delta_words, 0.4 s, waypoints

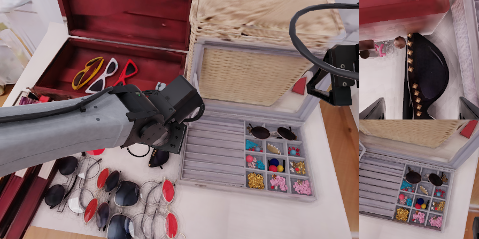R 255 244 209, -6 89 46, 99 0 12, 98. L -11 511 248, 12 93 35, 96 -2 -27, 62. Camera 552, 5 86 50, 100 -6 0

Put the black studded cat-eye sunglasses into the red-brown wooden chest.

R tipaway 0 open 1 L left 4 down 21 near 3 tipnear 1 tipleft 2 open 1
